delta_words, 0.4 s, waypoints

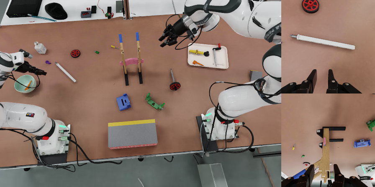R 118 757 690, -67 73 -9, 14 0 -99, 42. L -659 910 579, 35 90 24, 81 -17 -56, 26. Camera 1050, -1 91 42, 100 1 0

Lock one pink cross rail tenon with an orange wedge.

R left 1 down 2 away 2 tipaway 0 open 1 L left 155 down 36 near 28 tipnear 16 ccw 15 tipleft 12
